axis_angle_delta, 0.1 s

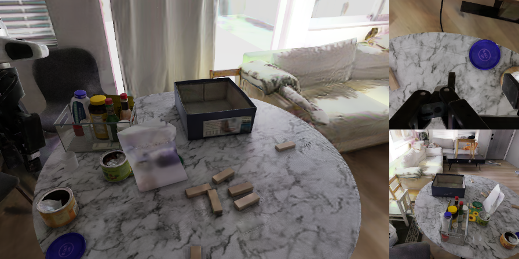R 322 -94 276, -13 -23 -96, -22 95 -20, 56. Camera 242 -517 571, 67 48 -57, 59 -81 1

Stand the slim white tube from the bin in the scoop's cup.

position: 3.2 3.5 -0.7; rotation: 0.62 -0.77 -0.15 3.6; gripper: 4.5
